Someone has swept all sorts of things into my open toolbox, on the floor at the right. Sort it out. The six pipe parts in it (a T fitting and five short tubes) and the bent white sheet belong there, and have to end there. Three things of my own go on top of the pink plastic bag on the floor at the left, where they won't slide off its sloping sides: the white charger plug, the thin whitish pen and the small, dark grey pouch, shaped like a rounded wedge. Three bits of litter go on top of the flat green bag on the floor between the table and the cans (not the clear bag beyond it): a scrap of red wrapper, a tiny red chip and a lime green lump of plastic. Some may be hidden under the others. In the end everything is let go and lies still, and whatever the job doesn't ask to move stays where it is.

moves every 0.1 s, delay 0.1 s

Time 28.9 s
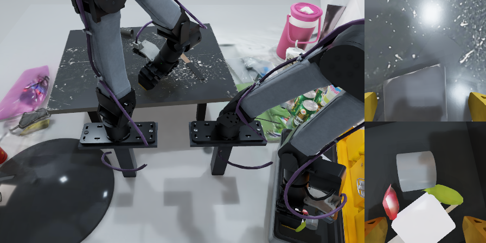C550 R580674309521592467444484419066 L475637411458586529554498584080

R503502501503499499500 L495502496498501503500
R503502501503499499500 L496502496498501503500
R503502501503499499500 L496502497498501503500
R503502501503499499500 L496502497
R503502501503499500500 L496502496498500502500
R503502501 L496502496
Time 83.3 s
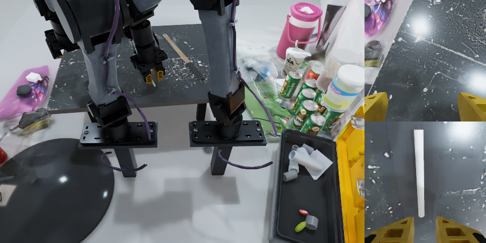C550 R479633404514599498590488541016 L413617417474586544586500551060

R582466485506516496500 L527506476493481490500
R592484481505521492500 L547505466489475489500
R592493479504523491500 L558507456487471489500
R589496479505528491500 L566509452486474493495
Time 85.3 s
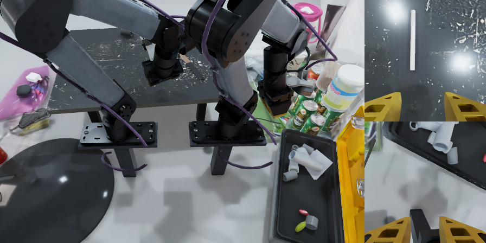C550 R568633365522594475509473404022 L483628399484587547591494541035

R537509459501538481506 L485507500500499508500
R537511455500538480505 L485507500500499508500
R537511453499538479500 L485507500500499508500
R535513451498536478500 L485507500500499508500
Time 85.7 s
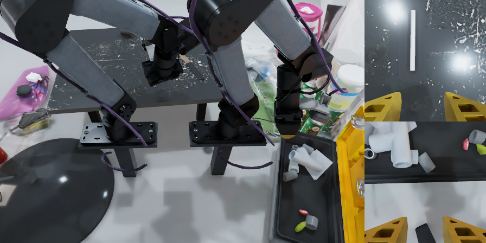C550 R574639351519592467466474409028 L483628399485587547591494541035

R534514450496534478500 L485507499500499508500
R531514453495530479500 L485507499500499508500
R529513456495526480500 L485507499500499508500
R527512463495521481505 L485507499500499508500
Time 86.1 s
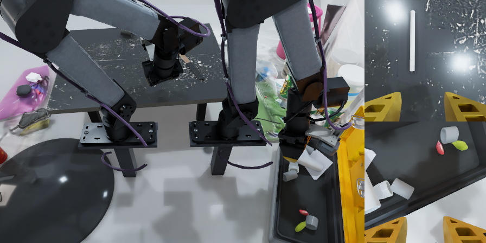C550 R579647337515590459435478428029 L483628399485587547591494541035

R524511466494517482506 L485507499500499508500
R522511471494513483500 L485507499500499508500
R520510473494512484500 L487506499500499508500
R520511474494509485500 L491503500500499506500
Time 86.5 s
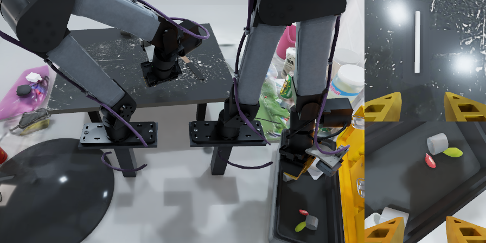C550 R581654329515588455422483440034 L481629399481586547591497542035

R520512474494507487500 L495501500500499503500
R519513475494504490500 L496500500
R519514476494501492500 L497500500
R519513478494500493500 L498500500
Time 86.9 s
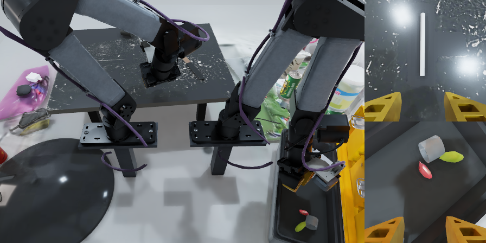C550 R582662324514587453417485447034 L480630399479586547591499542035

R519511479495499493500 L498500500
R521507481496499493500 L498500500
R523505482496499492500 L498500500
R522503485497499493500 L498500500
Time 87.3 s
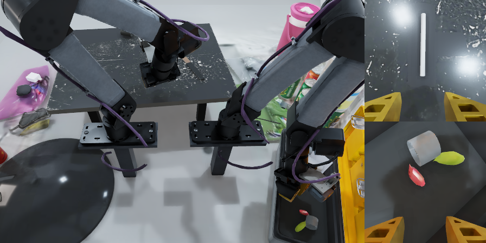C550 R581669320513587452416483448034 L479630399479586547591499542035

R518503487497499495500 L498500499
R514501490498500496500 L498500500
R511501492498500497500
R510499493498500497500
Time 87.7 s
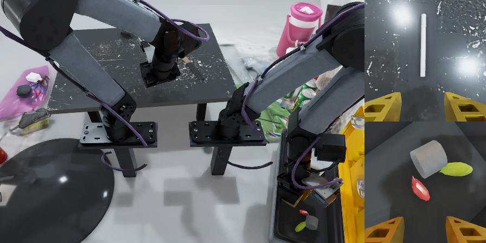C550 R583671318514586451416484448034 L479630399479586547591499542035

R509498494498500497500
R508497494499500497500
R508497494499500497500
R508497494499500497500
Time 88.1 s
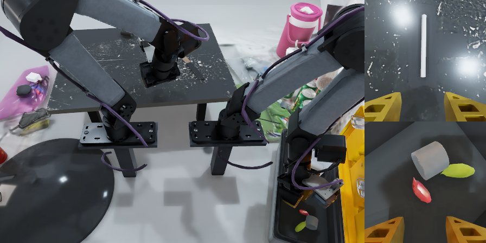C550 R584672317514586451416484448034 L479630399479586547591499542035

R508497495498500497500
R508497495498500497500
R508497495498500497500
R508496495498500497500
R508496495498500497500
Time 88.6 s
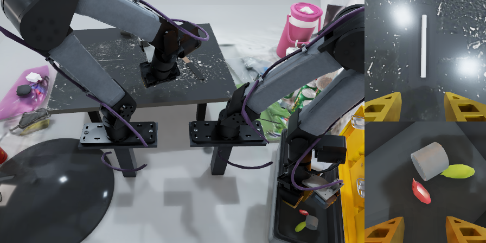C550 R584672317514586451416484448034 L479630400478586547591499542035

R508496495498500497500
R508496495498500497500
R508496495498500497500
R510496496499493498500 L501503505501503500500
R512496496500487498500 L502505510502506499500
R511496496501483499500 L500509512502505499500
R509496497501481499500 L501510512502503498500
R505497498501482499500 L503509510501502498500
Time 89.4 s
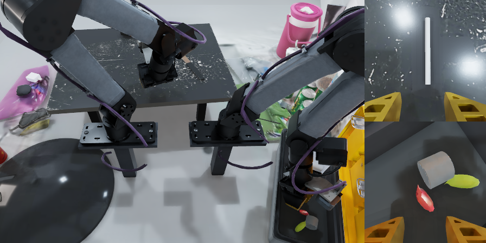C550 R585672316519586453421485440034 L477632401478585548591501540035

R505497498501484499500 L504507508
R505497498500487498500 L506506507501501497500
R506498499500490498500 L506505506501501497500
R505499500499492497500 L505506505501501497500
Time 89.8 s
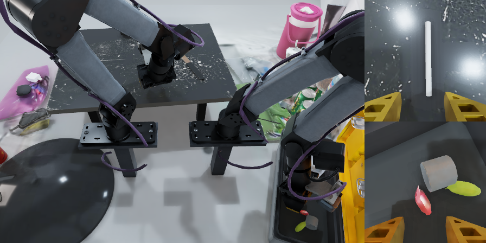C550 R585672315523587457429485431034 L476635403477585548592502540035

R504500499499494498500 L505506505501501497500
R504502498500496498500 L504506505500501497500
R504503497500497498500 L505506506500501497500
R506504496500498497500 L504506505500501497500
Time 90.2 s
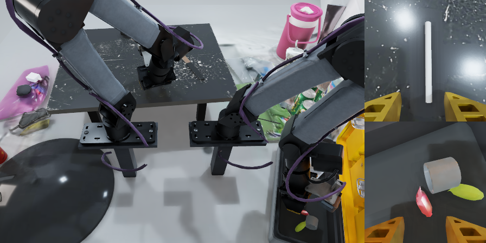C550 R585673314525588459433485428034 L476637404477585548591503540035

R508505495499498497500 L504507503500501497500
R511504494499499496500 L504505502500501497500
R511504493499499497500 L506502502500501496500
R508502495 L506502501499501496500
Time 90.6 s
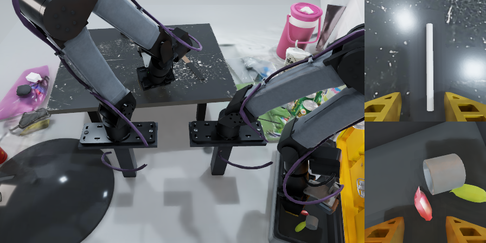C550 R585675314525588459433485427034 L475638405476584548591503540035

R507501496 L506502500499501497500
R506501497 L506502500499501497500
R506501498 L506502500499501496500
R505501498500499498495 L506502500499501496495
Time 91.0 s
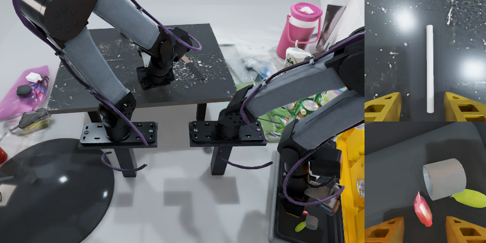C550 R585675313525587458433485427034 L475638405476584548591503541035

R505501498500499498495 L506502500499501496495
R505501498500500498492 L507502499499501496492
R504500498500500499492 L507502499499501496492
R503500498500500499492 L506502499499501497492
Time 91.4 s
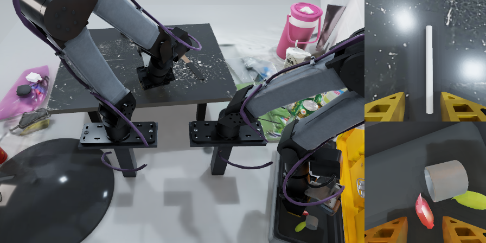C550 R586676313526587459433485427026 L475638405477584548591502541026

R503500498500500499492 L505502499499501497492
R503500498500500499492 L505502498499501497492
R503500498500500499492 L505502498499501498492
R504499498500500499493 L505502498499501498493
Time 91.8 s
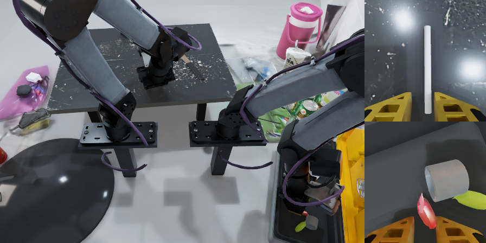C550 R586676313526587459433485427014 L475638405477584549591501541015

R504499498500500499494 L504501498499501498495
R503499498500500499495 L504501498499501498495
R502500499500500499495 L504501498498501498495
R502500499500500499495 L504501498498501498495
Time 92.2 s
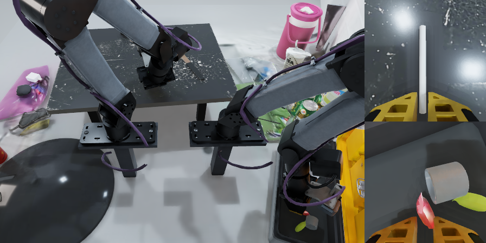C550 R586676313527587459433486427010 L475638405477584549591501541005

R502500499500500499495 L504501498
R503499499500500499506 L504501498
R503499499 L504501498499501498506
R503499499 L504501498
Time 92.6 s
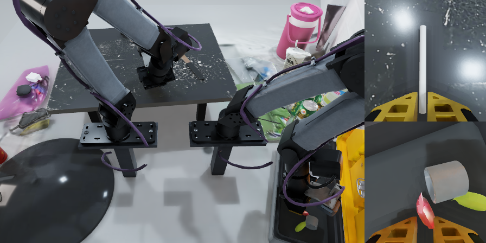C550 R586676313526587459433485427010 L475638405477584549591501540005

R503499499 L504501498
R503499499 L505501498
R503499499 L504501498
R503499499 L504501498
R503499499 L503502498
R503499499 L504501498
R503499499 L503501498
R503499499 L503501498
R503499499 L503501498
R503499499 L503501498
L503502498
L503501498
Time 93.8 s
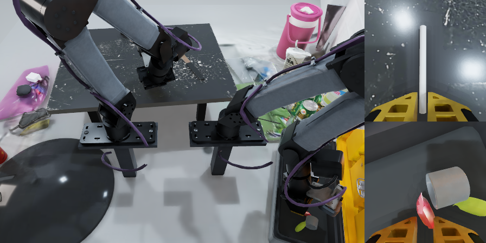C550 R587676312527587458433486427010 L475638405477584549591501540005

R498500501 L504501498
R498500501 L504501498
R492496505501500502500 L500498493497499499500
R487492509502501504500 L497495488495498501500
R481482516503501505500 L496482483495498502500
R479471519502501504500 L497470480495497502500
R477468524502500505500 L483457490498488499500
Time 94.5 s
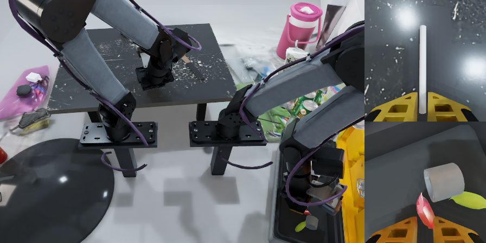C550 R586672314526588459433486427010 L474637402475585546591505541005

R477471526501499506500 L468451500501478497500
R480481529502496510500 L449460510502469497500
R482489531502494513500 L442471515502465497500
R481494531505496514500 L437481519501464498500
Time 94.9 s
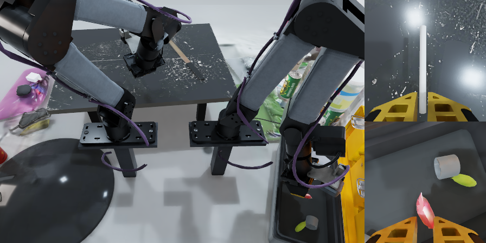C550 R584662322528588462438487423010 L463625404467585541579501561005

R482492528507500512500 L436485524502466497500
R487486524508504508500 L433488528502468498500
R491482525509506504500 L432490533504471498500
R492480535508498503500 L431491538506476498500
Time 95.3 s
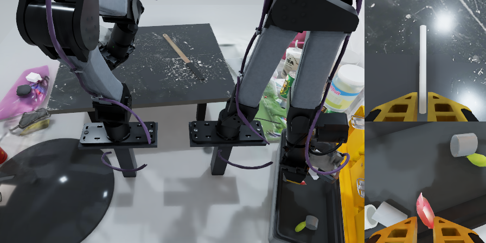C550 R582659330522593469442487420010 L439623408452586520545504589005

R493479543507490503500 L429492542507479499500
R497482548502477503500 L429495542507483499500
R499488547497470503500 L429497543507487500500
R500493549494465503500 L430501542507490501500
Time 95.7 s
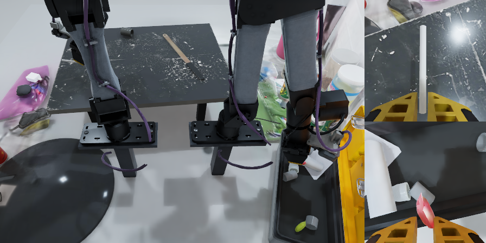C550 R584653343527594477455491411010 L415624415449586505518504598005

R499496549492463502500 L431503541506493501500
R501496552491463499500 L432508541506495501500
R503495553491463496500 L433511541506497502500
R506496560492463493500 L436517540506499502500
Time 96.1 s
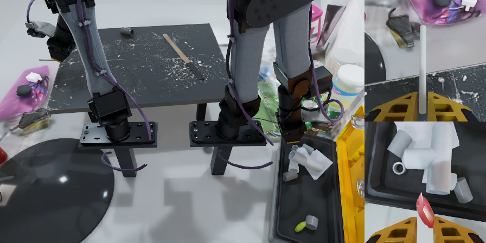C550 R584652361533594487496488401010 L392629423449586499506504600005

R511498567494463491500 L439521539506500502500
R517501577497465489500 L442526538506501502500
R520502584500467487500 L443529538506502502500
R521507587503472486500 L446532537506503502500
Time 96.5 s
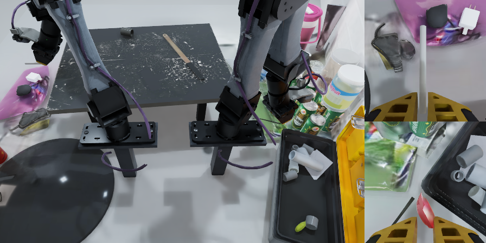C550 R583655383538593498537483409010 L374639431449586498502504600005

R521509588505475486500 L448534536505503502500
R520514585508481487500 L451537534505504502500
R520516582509484488500 L453539533505504502500
R517522569509489490500 L459540529505504502500
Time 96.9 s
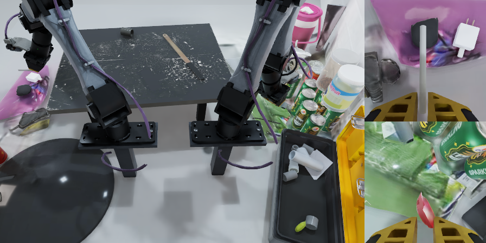C550 R587662409542590512559483421010 L359653438449586498503504600005

R515526559509492491500 L464539527505503502500
R510529537506495493500 L472536524505503502500
R506530521504497495500 L476533522506502502500
R504524510503498496500 L484529518505502502500
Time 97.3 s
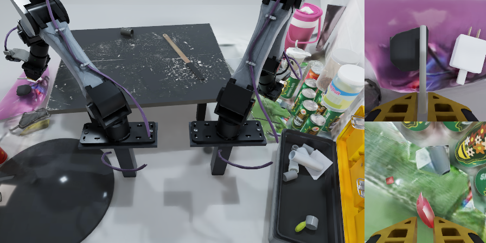C550 R590673424544588520565484425010 L350668443449586499504504600005

R503519507502499496500 L488526515505501502500
R503512507502499496500 L492519512505501502500
R503508507502499496500 L493514511505501502500
R503503507502499496500 L494507511505501502500
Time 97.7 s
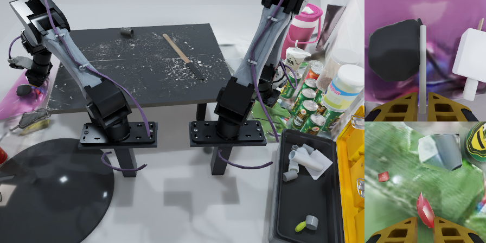C550 R590680424544588519565484426010 L348676444449586499505504600005

R502500506501499497500 L494504510504501501500
R502499506501499497500 L494503510504501501500
R502498506501499497500 L495503509504501501500
R501499505501499497500 L495502510504501501500
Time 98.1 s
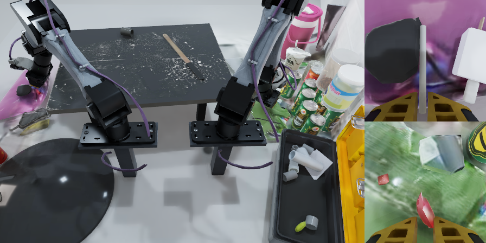C550 R590681424544587520565484426010 L348677444448586500505503600005

R501499504500499497500 L495502510504501501500
R501499504500499497500 L495502509504501501500
R501499504500499497500 L495502509504501501500
R501499503500499497500 L495502510504501501500
R501499503 L495502509504501501500
R501499503 L495503509504501501500
R502499502 L495502509504501501500
R502500502 L495502509504501501500
R502500502 L495503509504501500500
R502500501 L495503509504501500500
R501499501 L495503509504501501500
R501499501 L495503509503500501500
L495502509503500501500
L495502508503500501500
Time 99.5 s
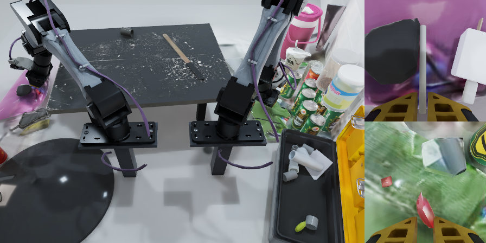C550 R590681425545587521565484426010 L348677444448585501505503600005

L496502508503500501500
L496502508503500501500
L496502508503500501500
R501501498 L496502508503500501500
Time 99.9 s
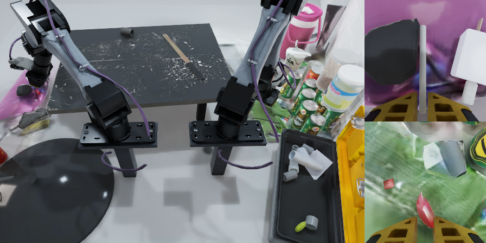C550 R590681426546586521565483426010 L348677444448585501505503600005

R500501498 L496502508503500501500
L496502507503500500500
L497500506503500500500
L498499505
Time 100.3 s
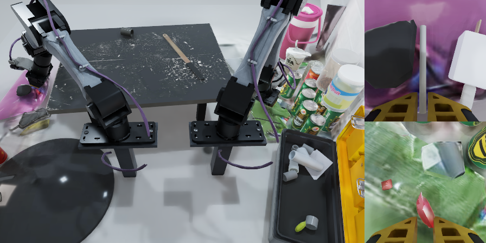C550 R591681425547586521565482426010 L347678445448585501505502600005

L499499504
L499499504
L499499504
L498499503
L499499503
L499500502
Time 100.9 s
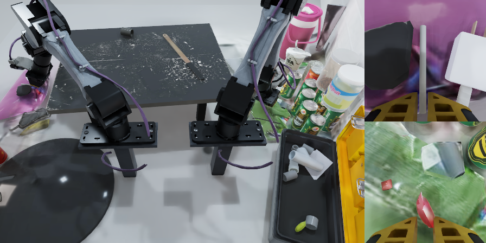C550 R591681425547586521565482426010 L347678446448585502506501600005

hold
hold
R499501499500500501514 L499500501501500500514
R499501499500500501510 L499500501501500500510
R499501499500500501505 L499500501501500500505
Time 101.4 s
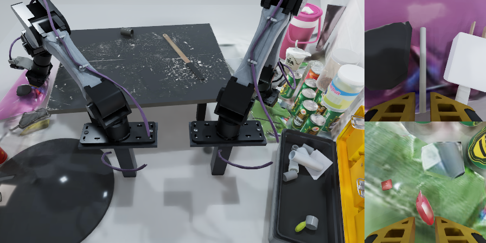C550 R591681425547586521565482426018 L347678446448585503506500600013

hold
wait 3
R496488495497499502500 L495486504502500502500
R493476490494497504500 L491472508504500504500
R492457473489492504500 L488459512506500506500
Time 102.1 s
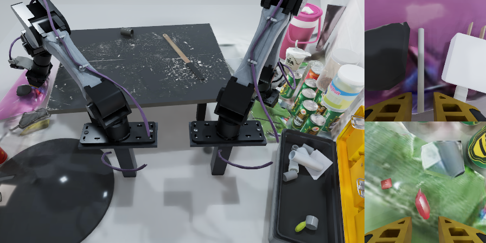C550 R590681424546587519565482427020 L347678446448585503506500600015

R495439463488488504500 L485447515507500508500
R498441446487485505500 L483437517509500509500
R498452431484485506500 L481429519510500510500
R492469419482485510500 L482430518509500510500
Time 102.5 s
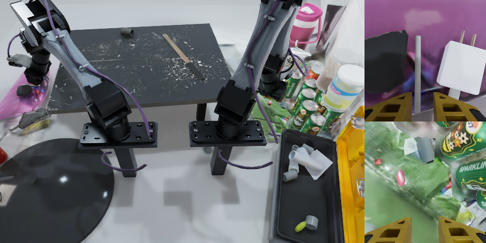C550 R590663413544588516571476434020 L345674448446584505506497600015

R486477416481485512500 L485438515508500508500
R485480418484488513500 L489450511506500507500
R484480420487490514500 L491457508505500506500
R484482422490493514504 L492461507505500505500
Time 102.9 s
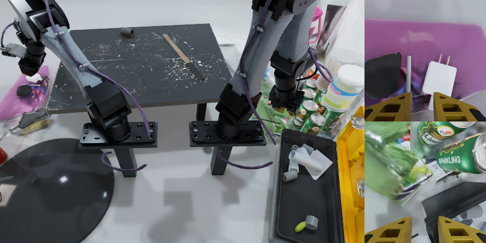C550 R591654386537593503576471442020 L343665451443581509506493600015

R482483424493495514500 L492461507505500505500
R480485425495497514505 L492461507505500505500
R479486427498498513500 L493462507505500505500
R478487429500499510500 L493462507505500505500
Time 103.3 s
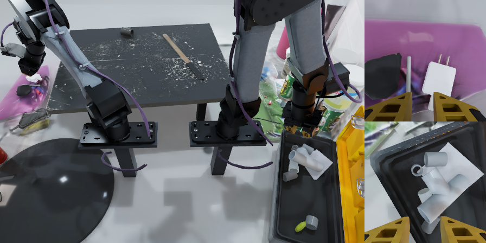C550 R591649359529596494575473439025 L342665451442581509506493600015

R479487431501500506500 L494465506504500504500
R481487431501500502500 L495473504503500503500
R484488430500501498500 L497478503502500503500
R488493427498500496506 L497479503502500502500
